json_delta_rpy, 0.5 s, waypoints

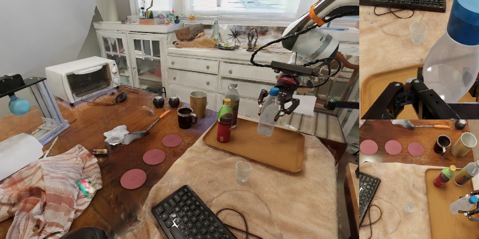R 422 -161 162, 20 78 -59, 97 -25 -1, 53. Camera 378 525 532, 45 -72 -53, -85 -52 -2

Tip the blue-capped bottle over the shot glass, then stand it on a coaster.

{"arm": {"position": {"x": 4.0, "y": 6.4, "z": 9.6}, "rotation": {"roll": 1.3, "pitch": -0.6, "yaw": 0.7}, "grip": 0.16}}
